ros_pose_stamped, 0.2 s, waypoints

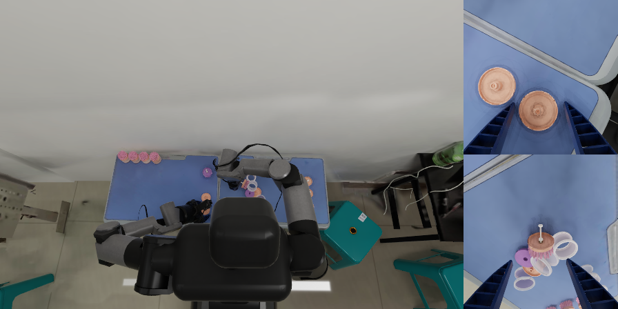R 355 -48 103, 3 -21 -98, 89 -44 12, 72. L 219 148 15, 24 -44 -87, -88 -47 0, 65. Camera 19 -4 1364, 36 0 -93, -1 -100 -1
right_pose: {position: {x: 0.3551, y: -0.0475, z: 0.1026}, orientation: {x: 0.846, y: 0.522, z: -0.041, w: 0.098}}
right_gripper: {position: 0.0717}
left_pose: {position: {x: 0.2189, y: 0.1477, z: 0.0154}, orientation: {x: 0.830, y: -0.496, z: 0.221, w: 0.130}}
left_gripper: {position: 0.0653}

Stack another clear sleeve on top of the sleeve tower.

right_pose: {position: {x: 0.3412, y: -0.0667, z: 0.0988}, orientation: {x: 0.851, y: 0.518, z: -0.036, w: 0.080}}
right_gripper: {position: 0.0720}
left_pose: {position: {x: 0.2171, y: 0.1487, z: 0.0278}, orientation: {x: 0.829, y: -0.496, z: 0.221, w: 0.132}}
left_gripper: {position: 0.0654}
